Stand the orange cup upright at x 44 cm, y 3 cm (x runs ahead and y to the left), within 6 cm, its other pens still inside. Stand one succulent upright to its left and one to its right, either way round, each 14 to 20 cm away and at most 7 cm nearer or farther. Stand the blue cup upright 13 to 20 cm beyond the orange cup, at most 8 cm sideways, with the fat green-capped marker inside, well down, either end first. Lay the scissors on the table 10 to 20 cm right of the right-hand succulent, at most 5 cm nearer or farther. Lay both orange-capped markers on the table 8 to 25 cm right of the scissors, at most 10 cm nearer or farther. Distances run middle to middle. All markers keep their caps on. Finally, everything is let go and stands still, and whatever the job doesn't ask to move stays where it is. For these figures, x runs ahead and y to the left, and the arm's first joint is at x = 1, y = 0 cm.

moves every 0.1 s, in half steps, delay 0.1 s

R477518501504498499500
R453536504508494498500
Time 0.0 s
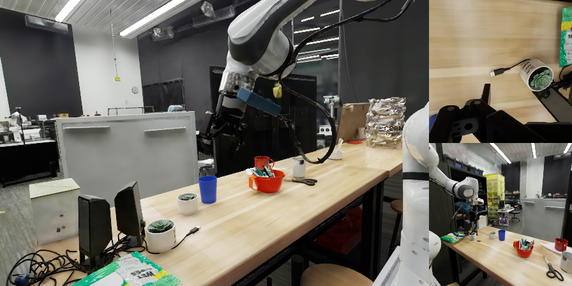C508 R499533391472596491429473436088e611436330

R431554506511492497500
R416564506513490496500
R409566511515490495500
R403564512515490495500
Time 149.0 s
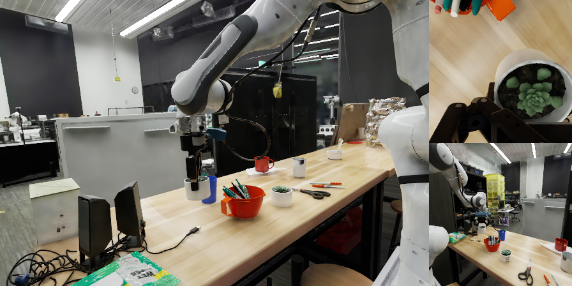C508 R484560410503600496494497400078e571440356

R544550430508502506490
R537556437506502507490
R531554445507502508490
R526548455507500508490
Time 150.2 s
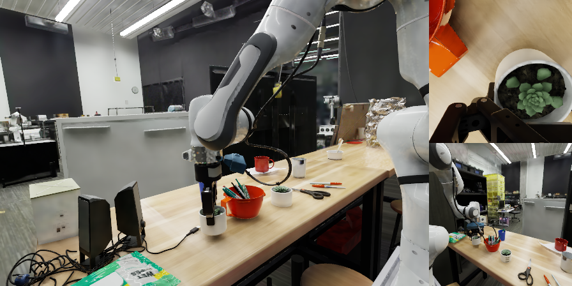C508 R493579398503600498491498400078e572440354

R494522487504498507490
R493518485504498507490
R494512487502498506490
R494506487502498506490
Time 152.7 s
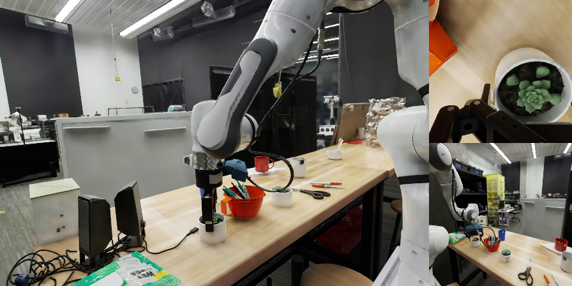C508 R492582396500600500491500400088e571440354

R502504501
R502504499
R502504499
R502504499
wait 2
R501464502
R501424502
R493382492
R488354483
R482338468
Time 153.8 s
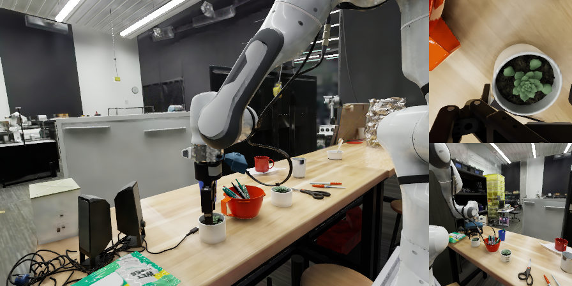C508 R491574395499600499492499400088e577438353

R476338455
R483384463
R491434478
R498476494505502494500
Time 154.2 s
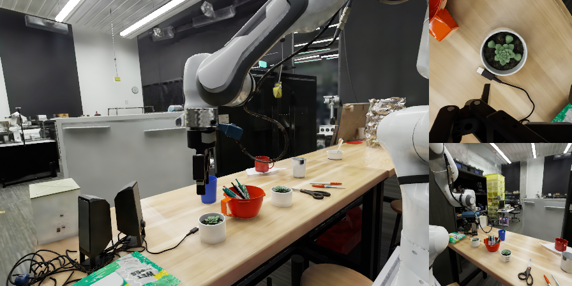C508 R488551389497600498492498400088e590435352

R501498504504502493500
R501502504504502493500
R499502504504502493500
R497500503503502495500
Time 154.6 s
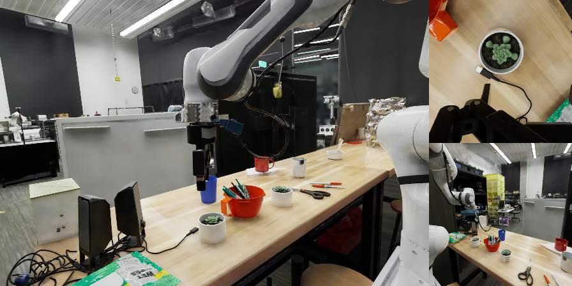C508 R489551389499600499492499400088e592435351

R493500504
R493500506
R495500506
R499500504
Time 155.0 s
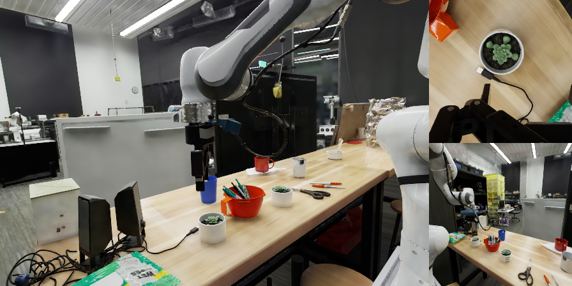C508 R488551389500600500491500400088e591435351

hold
hold
hold
hold
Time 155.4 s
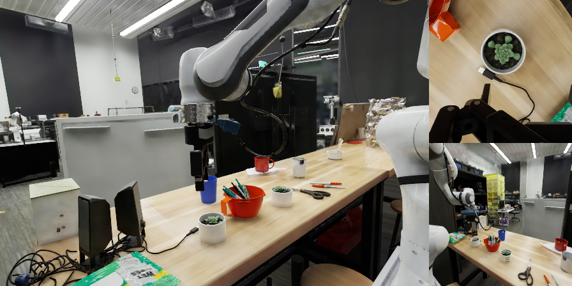C508 R488551390500600500491500400088e590435352

hold
hold
hold
hold
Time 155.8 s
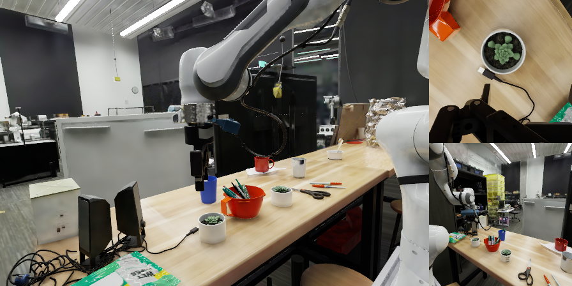C508 R488551390500600500491500400088e590435352

hold
hold
hold
hold
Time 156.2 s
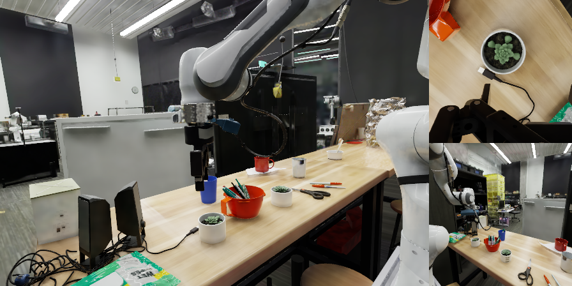C508 R488551390500600500491500400088e590435352

hold
hold
hold
hold
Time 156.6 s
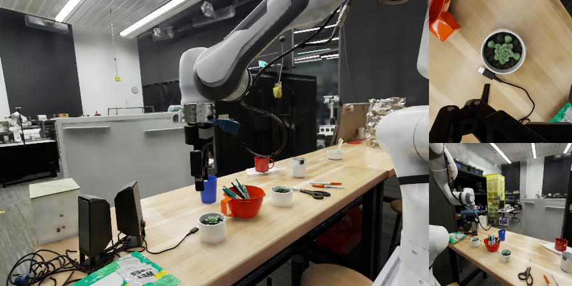C508 R488551390500600500491500400088e590435352

done
